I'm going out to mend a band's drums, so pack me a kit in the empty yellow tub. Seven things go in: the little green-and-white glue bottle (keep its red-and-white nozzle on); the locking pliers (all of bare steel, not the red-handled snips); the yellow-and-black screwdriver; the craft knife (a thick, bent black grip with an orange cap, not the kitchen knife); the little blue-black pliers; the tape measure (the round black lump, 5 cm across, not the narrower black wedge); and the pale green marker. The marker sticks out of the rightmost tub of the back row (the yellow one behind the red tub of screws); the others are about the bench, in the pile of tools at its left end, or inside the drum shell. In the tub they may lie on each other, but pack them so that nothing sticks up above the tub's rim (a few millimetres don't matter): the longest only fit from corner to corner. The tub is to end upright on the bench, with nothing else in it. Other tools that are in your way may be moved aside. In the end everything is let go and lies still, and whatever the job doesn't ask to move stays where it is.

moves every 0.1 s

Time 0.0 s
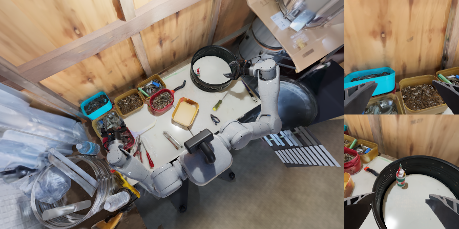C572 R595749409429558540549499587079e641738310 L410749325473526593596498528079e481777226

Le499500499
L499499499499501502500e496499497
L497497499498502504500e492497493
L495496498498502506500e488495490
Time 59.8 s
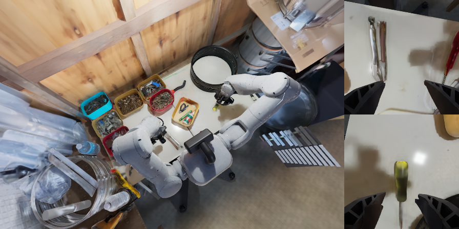C572 R590787366500600500425500566050e615657328 L481783298509599490425500433056e467648268

hold
R500515501
R500529501
R501537498
R500537498
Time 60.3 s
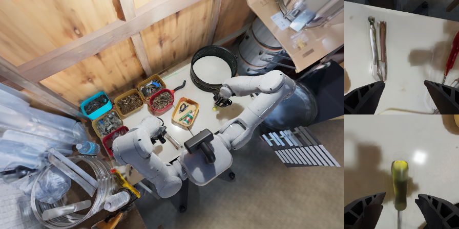C572 R591798367501600501425500566050e616664335 L481783298509599490425500433056e467648268

R500523498
R500518498
R500519501
R500520499
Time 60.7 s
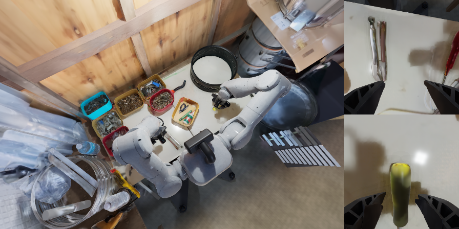C572 R591806367501600500425500566050e617671340 L481783298509599490425500433056e467648268

R500518499
R500510499500501501460
R501503499500501501460
R501501500500500500465
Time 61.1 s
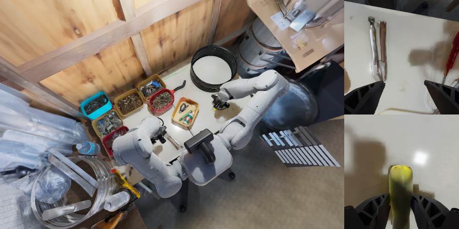C572 R591809367500600500425500566029e618675342 L481783298509599490425500433056e467648268

R500500500500500500472
R500500500500500500472
R500500500500500500472
R499489500
R499478499
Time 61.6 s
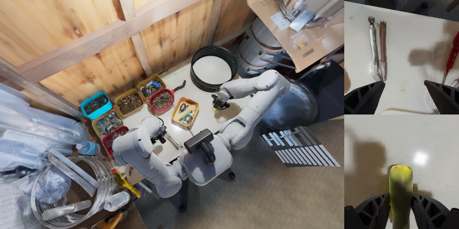C572 R591808366500600500425500567029e618673341 L481783298509599490425500433056e467648268

R496465499
R493457497
R495459500
R498464502
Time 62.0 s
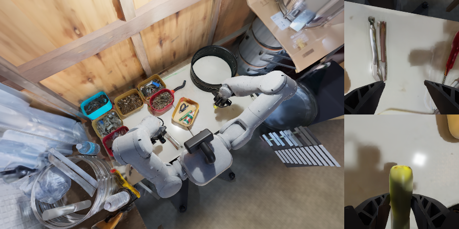C572 R588793365500600500425500566029e616661333 L481783298509599490425500433056e467648268

R500480502
R500493501
R501500499
hold
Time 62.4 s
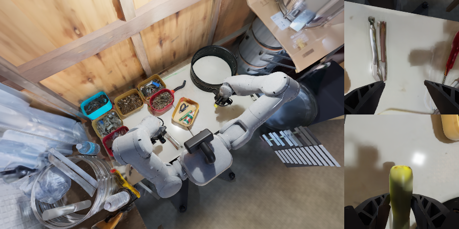C572 R588788366500600500425499566029e615658330 L481783298509599490425500433056e467648268

hold
R487499496500502500490
R473499492500504500490
R464499488499503501490
R464499488499503501490
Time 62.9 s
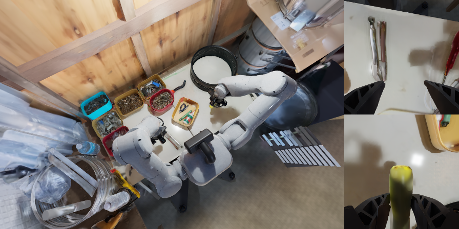C572 R580787364500600501429499570029e614659331 L481783298509599490425500433056e467648268

R464499488499503501490
R477500492
R477500492499501500490
R470500490499504500490
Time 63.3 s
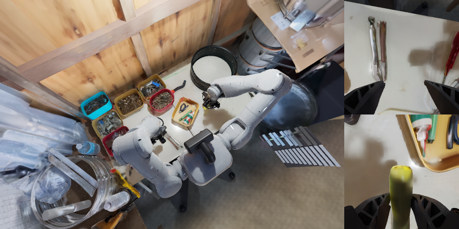C572 R567787360499600500433500574029e611661336 L481783298509599490425500433056e467648268

R464500488499503501490
R479500492
R478501493499501501490
R470500491500504500490
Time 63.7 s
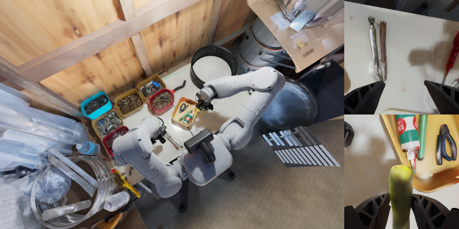C572 R558787357499600499436500577029e608663340 L481783298509599490425500433056e467648268

R464500490500503500490
R478501493
R478501494500501501490
R470500492500504501490
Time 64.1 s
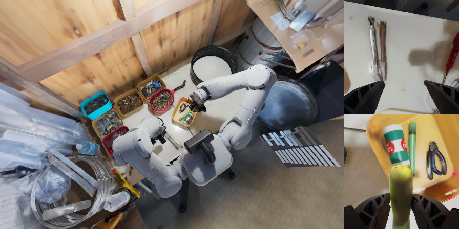C572 R545787353498600499441500581029e600666345 L481783298509599490425500433056e467648268

R464500491500504501490
R478500494
R478500494500501500490
R470500492499503500490
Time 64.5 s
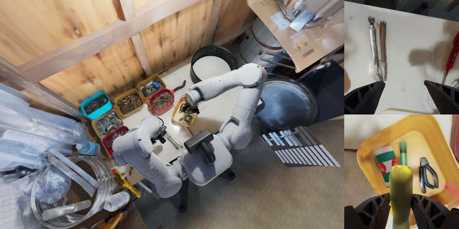C572 R534787350498600498445500583029e592667349 L481783298509599490425500433056e467648268

R464500490500503501490
R478500494
R480507494500501500490
R473514493499504500490
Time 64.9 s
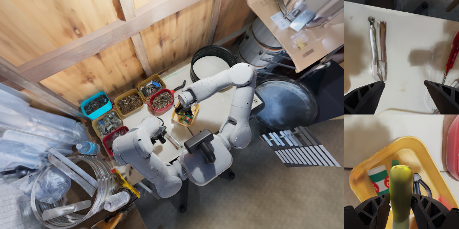C572 R525787348497600499448500585029e584670352 L481783298509599490425500433056e467648268

R476513492
R489522496e476509504
R496532499e477513505
R502525499
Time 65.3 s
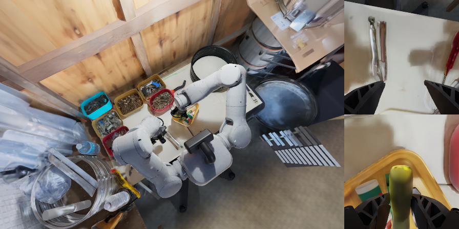C572 R518797347496600498449500586029e574675355 L481783298509599490425500433056e467648268

R502521498
R499523500
R501523499
R501520499
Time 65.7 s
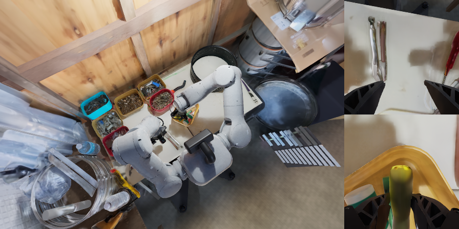C572 R518806346497600498450500586029e570681357 L481783298509599490425500433056e467648268

R501512499500500500514
R501504500500500500509
R500501500500500500506
hold
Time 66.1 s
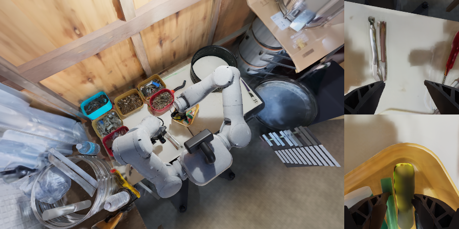C572 R519808346497600498450500586038e569682357 L481783298509599490425500433056e467648268

hold
hold
R500489500
R500477500
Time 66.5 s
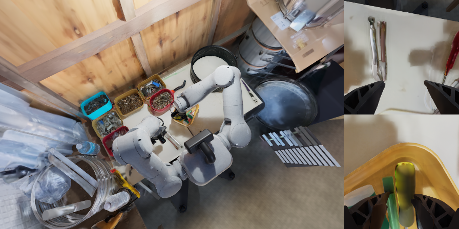C572 R519805346497600497450501586038e571680356 L481783298509599490425500433056e467648268

R499465501
R498460501
R498453506500496502505
R499449509499492504505
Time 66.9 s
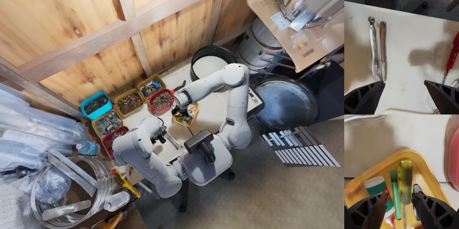C572 R519789346497600495446502584041e577670352 L481783298509599490425500433056e467648268

R499456512500492504500
R500465511500493503500e517478484
R500481507500496502500
R500493505
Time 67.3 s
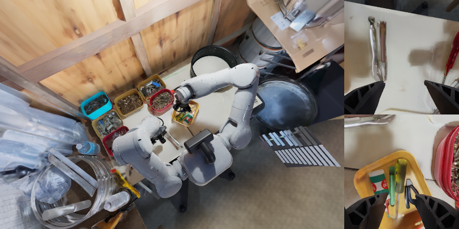C572 R519777350493600495439500579042e583663347 L481783298509599490425500433056e467648268

hold
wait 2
R501500515
R503501530499500501500
R502501523
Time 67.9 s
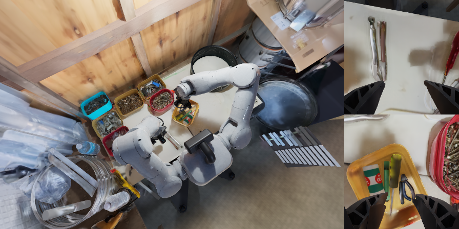C572 R520777356492600494439500579042e584663347 L481783298509599490425500433056e467648268

R503501522
R503501530499500501500
R503502538
R503502525
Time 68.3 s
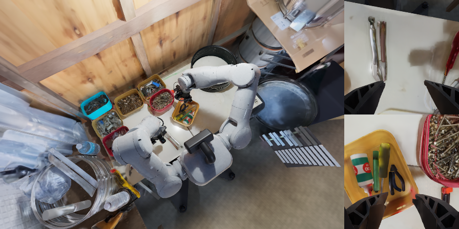C572 R521778367491599493438500579042e584665349 L481783298509599490425500433056e467648268

R502502524499501501500
R503503531
R504503538500501501500
R502503524
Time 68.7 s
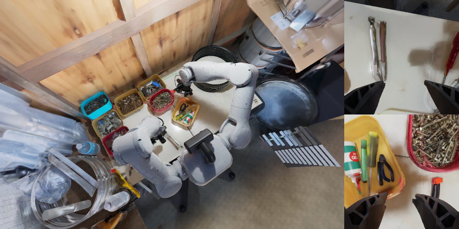C572 R522778379490599492439500579042e583669351 L481783298509599490425500433056e467648268

R500505524
R499508530499501501500
R499510536
R500508523
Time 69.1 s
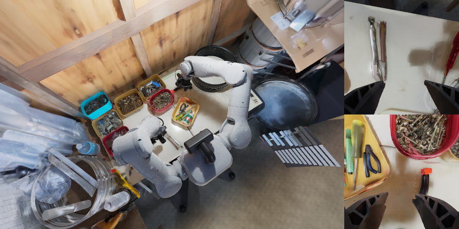C572 R522781391489599492440500580042e580674354 L481783298509599490425500433056e467648268

R497510522
R495511525
R496512525
R496510519
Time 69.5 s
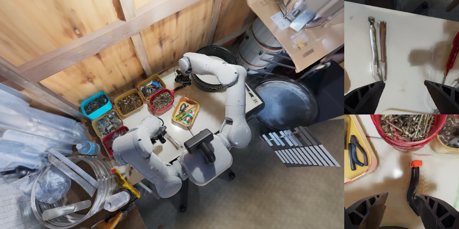C572 R521784400489599492440500580042e575679357 L481783298509599490425500433056e467648268

R497507512
R497506510
R497505510
R497505509
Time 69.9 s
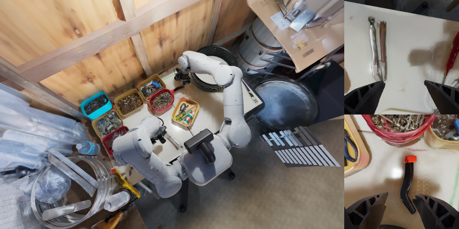C572 R521787405489599492440500580042e572684358 L481783298509599490425500433056e467648268

R497504507
R497503505
R497503504
R497503504
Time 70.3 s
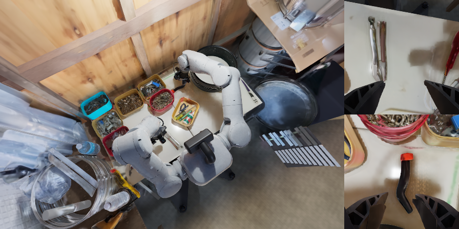C572 R520788407489599492440500580042e570686358 L481783298509599490425500433056e467648268

R498503504
R498502504
R498501502
R497501500
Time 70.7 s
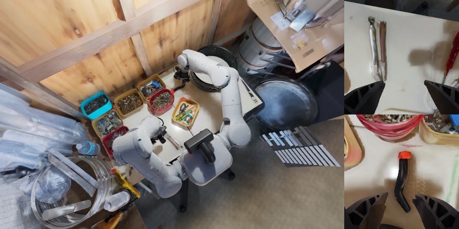C572 R520789409489599492440500580042e569688359 L481783298509599490425500433056e467648268

R498501499
R498500499
hold
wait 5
R497513499500505500500
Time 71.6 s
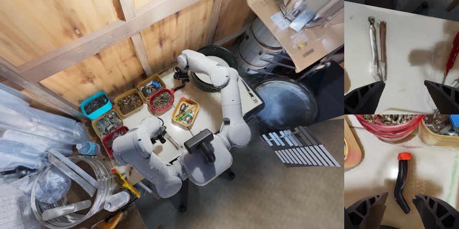C572 R520789409489599492440500580042e569688359 L481783298509599490425500433056e467648268

R494525497500511500500
R494534494499510500500
R494536494499507500500
R497524497500504499500
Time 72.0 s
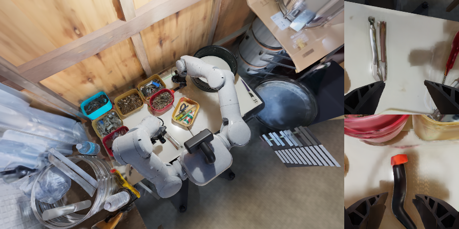C572 R517802407488599493452500587042e566695360 L481783298509599490425500433056e467648268

R499519498
R497520500
R498522498e488512498
R498519498e487510498
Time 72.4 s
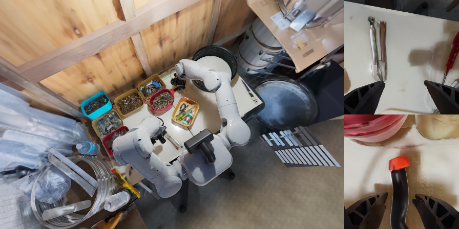C572 R515809406487599493452500588042e563700360 L481783298509599490425500433056e467648268

R502511501501499499460
R502504501500500500460
R501500502500500500473
R501500501500500500477
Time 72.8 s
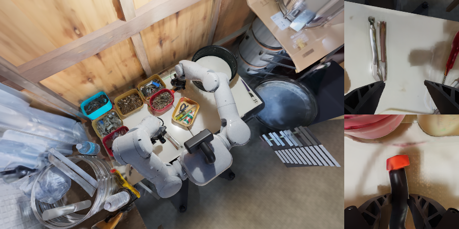C572 R515811407487599493452500588024e561701360 L481783298509599490425500433056e467648268

R501500501500500500477
R501500500500500500477
R502492501
R504483502
R506471504
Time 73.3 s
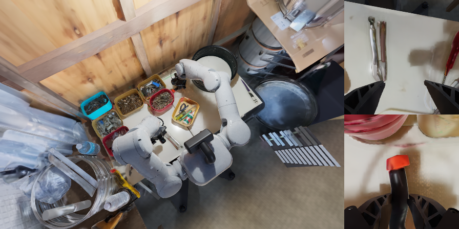C572 R516807407488599492452501588024e563698359 L481783298509599490425500433056e467648268

R508464504
R508460504
R507458503
R504464502e505473494
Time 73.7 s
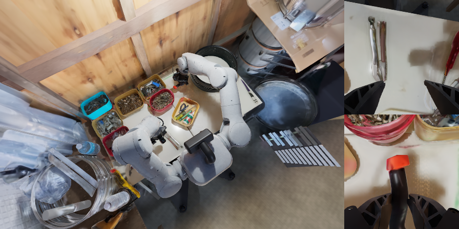C572 R519794407488599492452501588024e567688359 L481783298509599490425500433056e467648268

R501470502e502479494
R501484501
R500494501
hold
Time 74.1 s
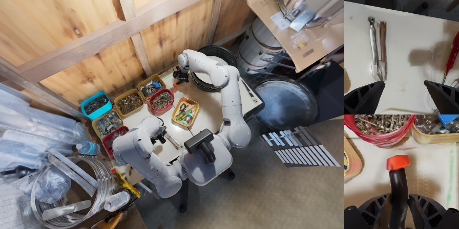C572 R519786407487599493452500588024e569682357 L481783298509599490425500433056e467648268

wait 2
R507498488499499500490
R513497476498497501490
R516495470497496502490
R516494469497496502490
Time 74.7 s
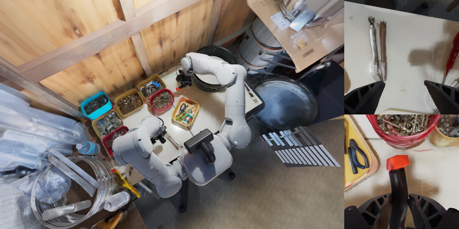C572 R525785398487599489448503585024e575677355 L481783298509599490425500433056e467648268

R515494470497496502490
R512495468497496503490
R510496466497496503490
R509496466496496502490
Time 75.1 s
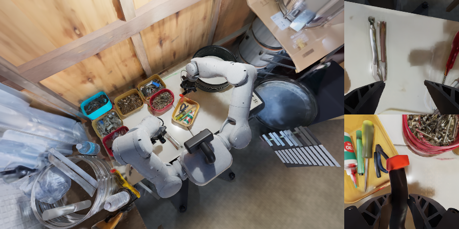C572 R530784384485597483443505582024e584671352 L481783298509599490425500433056e467648268

R504497466497496502490
R499499465497496502490
R497500464496496502490
R496500465497497502490
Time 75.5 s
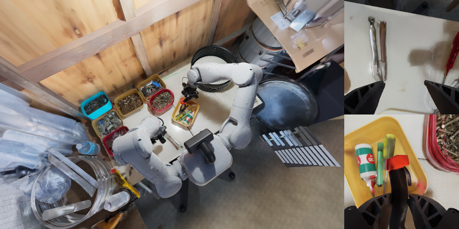C572 R530784371484596478439507579024e587668350 L481783298509599490425500433056e467648268

R496499464497497502490
R495499464497496502490
R495503465496496502490
R495506464496495501490
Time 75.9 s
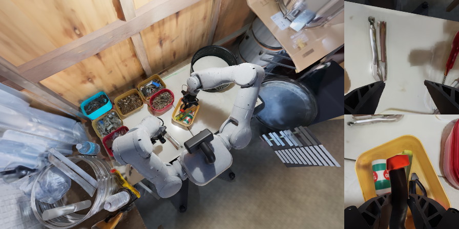C572 R529785355483595473434510575024e589667349 L481783298509599490425500433056e467648268

R496507470497496501490
R498519482
R499531491
R500523494
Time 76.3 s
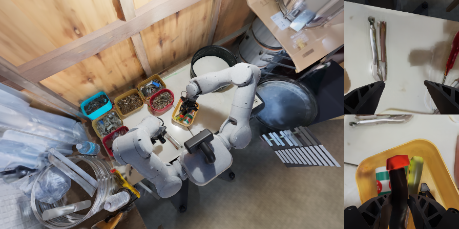C572 R528792349483594471432510573024e587670352 L481783298509599490425500433056e467648268

R500518497
R498520500
R499521499
R499519499
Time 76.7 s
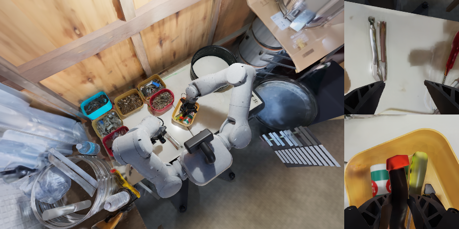C572 R528800348483594470432511573024e584675354 L481783298509599490425500433056e467648268

R499511500500500500514
R499504499500500500509
R498500500500500501506
hold
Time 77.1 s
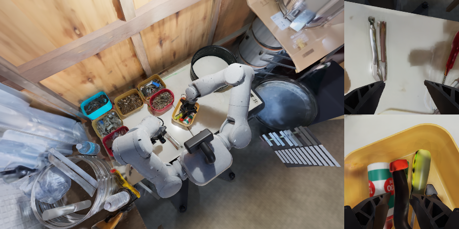C572 R528802348483594470432511573033e583676355 L481783298509599490425500433056e467648268

hold
hold
R500488502
R501475504
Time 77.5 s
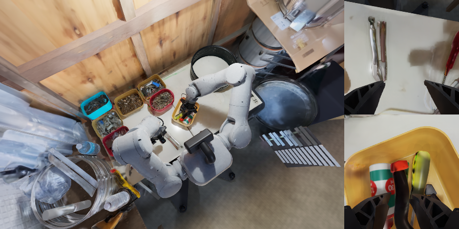C572 R528799348483594470432511573033e585674354 L481783298509599490425500433056e467648268

R505462508502501501510
R509456510504501502510
R518454515508502503505
R527454519510503504500
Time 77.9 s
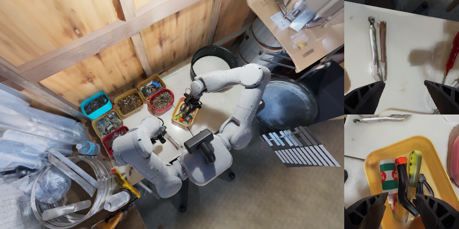C572 R534782353480595477433504574042e596665346 L481783298509599490425500433056e467648268

R530467518505502504500
R529481517501501503500
R531488517
R520491513500501501500
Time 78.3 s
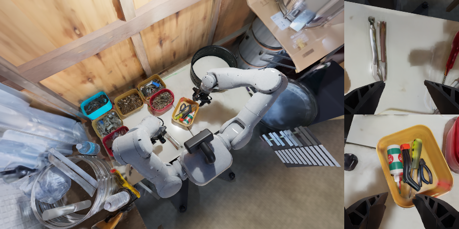C572 R546775359477595479434500575042e610662337 L481783298509599490425500433056e467648268

R520492513499501502500
R528492515
R532492518499501502500
R521494513
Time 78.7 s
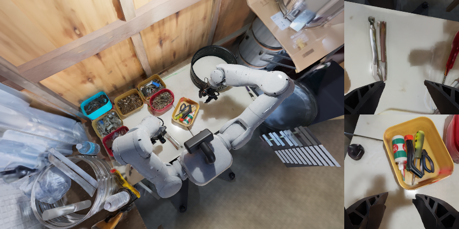C572 R557772364475594477433500574042e616663333 L481783298509599490425500433056e467648268

R522494513
R525493513499501501500
R524493514
R520494512
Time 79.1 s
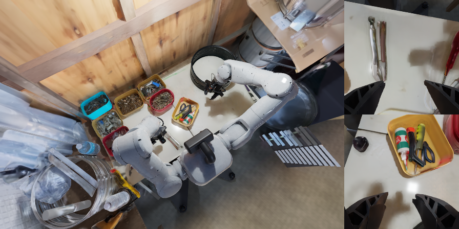C572 R566769369474594477434500575042e620663331 L481783298509599490425500433056e467648268

R514496508500500501500
R511497506
R511498505
R510498505
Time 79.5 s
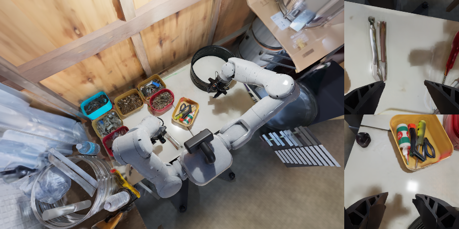C572 R570768371473593477434500575042e621664330 L481783298509599490425500433056e467648268

R508498504499501501500
R506498503
R505498503
R505498503
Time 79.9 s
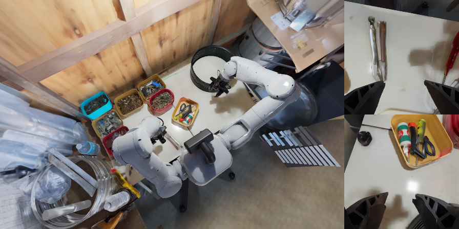C572 R573767372472593476434500575042e622664329 L481783298509599490425500433056e467648268

R505499503
R505499502
R504499501
R502499501
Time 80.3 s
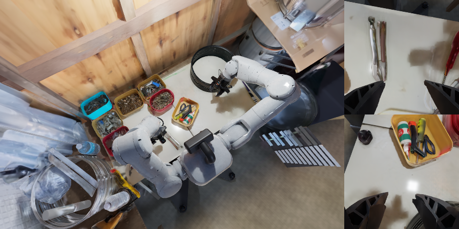C572 R574767373472593476434500575042e622664329 L481783298509599490425500433056e467648268

hold
hold
hold
R499502496500495500533
R497504492500490500533
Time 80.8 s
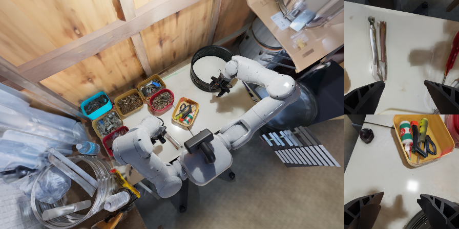C572 R574767373473593475431499572063e622664329 L481783298509599490425500433056e467648268

R494507486500485500520
R493508483500481500500
R492508482500481500500
R492509483500481500500
